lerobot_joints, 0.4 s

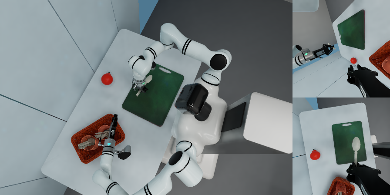R joints 79 89 -121 -84 -100 -103 -7, 308 -74 262, 0 0 -100, -98 20 0, 9. L joints -27 -67 140 67 8 52 53, 378 133 255, 32 -86 -39, 24 48 -85, 28. Camera 138 242 1312, 11 -26 -96, -92 -39 0
{"right_j1.pos": 78.8, "right_j2.pos": 89.5, "right_j3.pos": -121.1, "right_j4.pos": -84.3, "right_j5.pos": -100.3, "right_j6.pos": -102.6, "right_j7.pos": -7.2, "right_grip.pos": 14, "left_j1.pos": -26.7, "left_j2.pos": -67.1, "left_j3.pos": 139.7, "left_j4.pos": 67.2, "left_j5.pos": 7.8, "left_j6.pos": 52.5, "left_j7.pos": 53.4, "left_grip.pos": 45}

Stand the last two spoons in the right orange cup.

{"right_j1.pos": 78.8, "right_j2.pos": 89.5, "right_j3.pos": -121.1, "right_j4.pos": -84.3, "right_j5.pos": -100.3, "right_j6.pos": -102.6, "right_j7.pos": -7.2, "right_grip.pos": 0, "left_j1.pos": -23.4, "left_j2.pos": -77.3, "left_j3.pos": 139.2, "left_j4.pos": 64.2, "left_j5.pos": 3.1, "left_j6.pos": 57.2, "left_j7.pos": 52.9, "left_grip.pos": 46}
